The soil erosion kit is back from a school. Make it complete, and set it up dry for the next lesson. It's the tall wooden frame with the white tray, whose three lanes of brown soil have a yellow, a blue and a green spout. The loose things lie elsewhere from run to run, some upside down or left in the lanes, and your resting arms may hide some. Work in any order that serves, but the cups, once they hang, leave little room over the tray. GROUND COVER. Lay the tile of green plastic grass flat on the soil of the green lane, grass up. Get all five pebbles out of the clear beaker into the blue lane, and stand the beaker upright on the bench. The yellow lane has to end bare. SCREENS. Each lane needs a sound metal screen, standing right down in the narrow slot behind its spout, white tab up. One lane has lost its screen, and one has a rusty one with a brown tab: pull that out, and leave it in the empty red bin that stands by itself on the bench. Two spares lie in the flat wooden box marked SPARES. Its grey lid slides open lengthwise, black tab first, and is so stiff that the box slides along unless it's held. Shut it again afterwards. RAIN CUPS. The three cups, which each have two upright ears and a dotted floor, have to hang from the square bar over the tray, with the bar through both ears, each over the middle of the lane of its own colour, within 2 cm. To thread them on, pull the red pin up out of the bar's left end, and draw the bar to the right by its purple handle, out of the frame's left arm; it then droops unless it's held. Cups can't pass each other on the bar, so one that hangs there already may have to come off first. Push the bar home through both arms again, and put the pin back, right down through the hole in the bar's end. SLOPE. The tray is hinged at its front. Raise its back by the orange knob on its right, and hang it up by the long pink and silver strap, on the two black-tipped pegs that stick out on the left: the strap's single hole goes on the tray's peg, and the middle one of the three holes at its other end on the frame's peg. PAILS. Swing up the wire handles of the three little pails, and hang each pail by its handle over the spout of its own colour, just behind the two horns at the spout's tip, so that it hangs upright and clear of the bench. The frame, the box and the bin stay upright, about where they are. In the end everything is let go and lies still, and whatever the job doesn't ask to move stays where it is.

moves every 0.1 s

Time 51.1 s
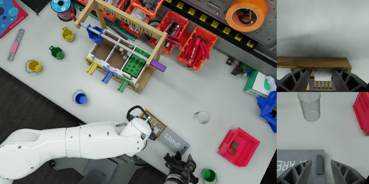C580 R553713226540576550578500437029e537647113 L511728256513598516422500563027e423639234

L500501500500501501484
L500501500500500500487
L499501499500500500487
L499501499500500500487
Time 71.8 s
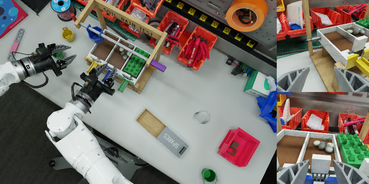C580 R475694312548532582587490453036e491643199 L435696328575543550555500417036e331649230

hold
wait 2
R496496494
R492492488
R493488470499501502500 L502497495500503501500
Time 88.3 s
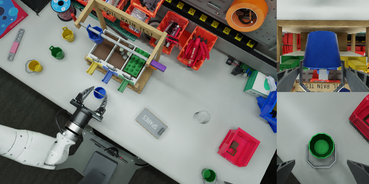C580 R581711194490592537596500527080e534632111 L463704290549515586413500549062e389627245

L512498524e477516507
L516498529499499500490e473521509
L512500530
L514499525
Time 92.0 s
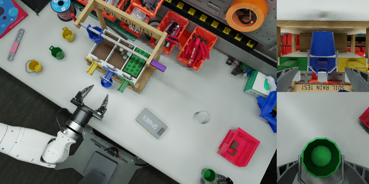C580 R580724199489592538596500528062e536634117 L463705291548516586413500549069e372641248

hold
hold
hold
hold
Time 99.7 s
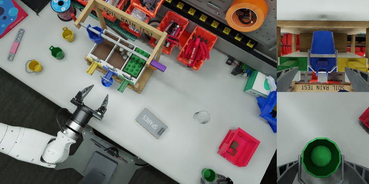C580 R580723199489592538596500528062e536633117 L463704291549516586413500549069e370640248

R499484500 L494487504
R493478500496491498490 L479480516
R487476500491483496490 L466477525
R483477502489478493490 L451483535e435498478
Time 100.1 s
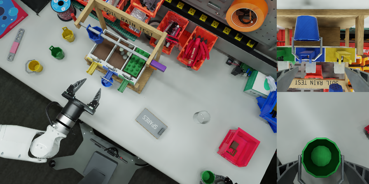C580 R576716199487594530592500540062e535629119 L456698296550516585414500550069e359636245

R481482502488475492490 L446491539e433507472
R476485505488474492490 L441497541498495498500
R475486508488474491490 L442496540497494497500
R472487512490474490490 L454499526490489493500
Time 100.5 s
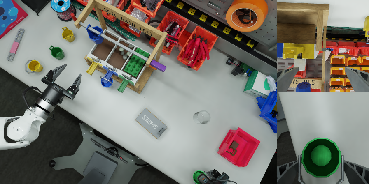C580 R567709200493599508568499573062e531617130 L432697312545519587411505545069e335639232

R471488515491474489490 L464502514484483489500
R468488519492474488490 L478500503483483487500
R468488522493473487490e479471524 L478501503482483487500
R466489525494473486490e477472524 L479500504482484487500e492505493
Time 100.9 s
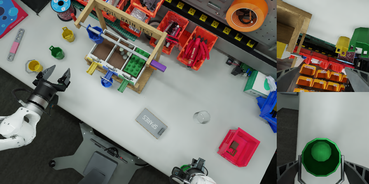C580 R554705208510599498536498593062e525607138 L421700314527538589406530516069e330640229

R467490524495474485490 L478499505483483487500
R464491528497474486490 L477501505483482487500
R464491530498474486490 L477501505483483487500
R463493531499474485490 L477499507483483487500
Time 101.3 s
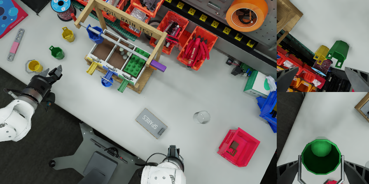C580 R540702220531595502499498600062e516599147 L411702315514558580414547481069e329641227

R462494532500473485490 L475500507483482487500
R461495533502473486490 L475500507483482487500
R462495534504474486490 L475501507482482488500
R462496534505474486490 L475501508483482488500
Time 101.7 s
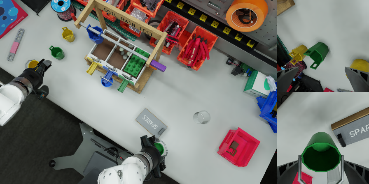C580 R525700234546586522461498592062e507594154 L401705316508576564433551447069e328640227

R462497535505474487490e473489517 L476500508483482488500
R462499535507474487490e473491517 L475502507482482488500
R463499536508475487490 L475502507483482487500
R460501535509476488490 L475503506482482488500
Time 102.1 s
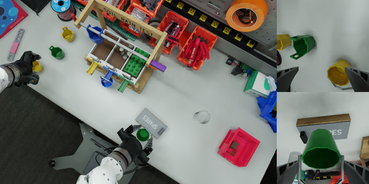C580 R510698250548572549430498571062e496592161 L392706317510590543459543419069e330639228

R459502538512476488490 L475504506481482488500
R456506540514480487490 L475504508482482488510
R454509542516483486490 L473505507482482488510
R453514541518490486490 L474505506482482489508
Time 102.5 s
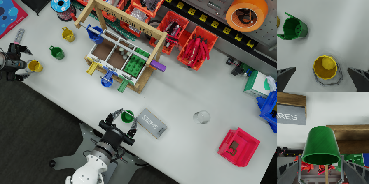C580 R495698265543551574414499551062e486595174 L384708318518596523485526405078e333638231

R457516539520497486490 L475505506483482489500
R463517530515498488490 L479505505486485491500
R480513513508498494490 L487503504493492496500
R489508509511499495490e551557526 L490503503493494496500
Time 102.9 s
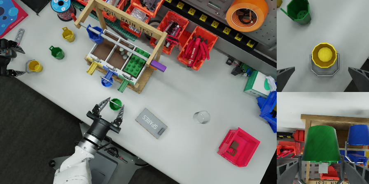C580 R481702278546525585412504547063e471614193 L376710320528596507506506400080e340638236

R495509506511502498490e544555522 L494502500493495496500
R494510506511502499490e525550518 L490503503496494498500
R497510502506502500490e512532511 L497501501498498498500
R500510498
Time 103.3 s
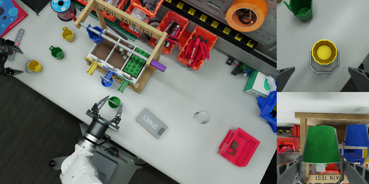C580 R479704279548516587412501548063e481627198 L374710320531595504512500401080e343639238

hold
hold
hold
Le504486500
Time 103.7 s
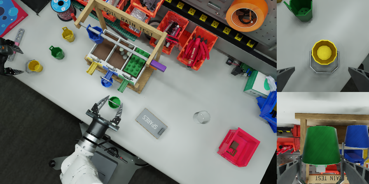C580 R479704279548516586412501548063e481628199 L375710320532595504511500401080e344638238

Le511472500
L491501500500499504500e517467500
L490499502501499503500e514475500
L497491508504500502500
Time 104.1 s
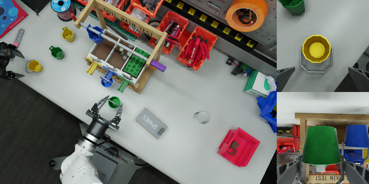C580 R479704280548516586412501548063e481628199 L372715317530596499513495401080e347631239

L504483513506501500500
L510482512505501497500
L505489508503500498500
L501494505
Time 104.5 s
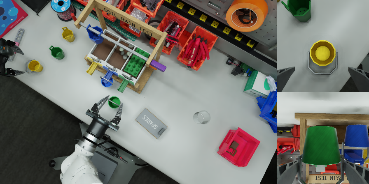C580 R479704280548516586412501548063e481628199 L374711320531595503512499401080e348629239

L499498502
hold
hold
hold
